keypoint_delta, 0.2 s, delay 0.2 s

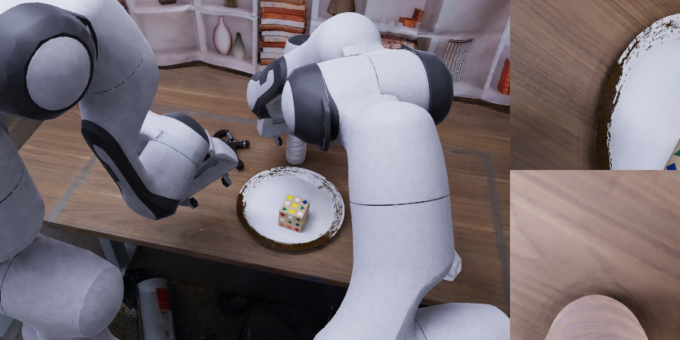R 104 818 902, 0 100 0, 96 0 29, 78. L -100 770 674, 48 87 15, 83 -50 26, 76. Camera 897, 0 72 69, 100 0 0

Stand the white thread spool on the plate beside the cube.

R500500500514499504486499496 L500500500504498501496502499
